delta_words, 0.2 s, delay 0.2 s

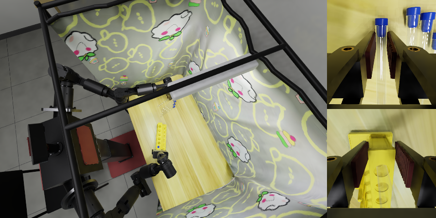R -37 1143 29, -9 99 14, -99 -10 5, 35. L 51 1210 489, 7 100 5, 60 0 -80, 14. Camera 1227, 0 95 30, 100 0 0

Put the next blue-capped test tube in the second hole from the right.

R right 0 close 5 L up 7 near 1 close 7
